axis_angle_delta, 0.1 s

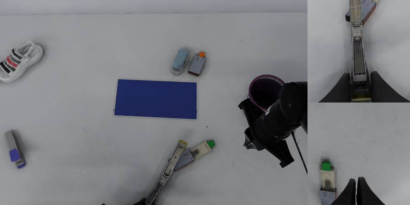R 279 -195 104, 3 17 -99, -85 -51 -11, 0. L 163 24 24, 72 -49 -50, -55 -83 1, 17. Camera 1 8 868, 44 0 -90, -1 -100 0

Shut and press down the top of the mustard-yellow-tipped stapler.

left position: 0.3 -2.2 1.1; rotation: 0.05 -0.10 -0.99 10.3; gripper: 0.2
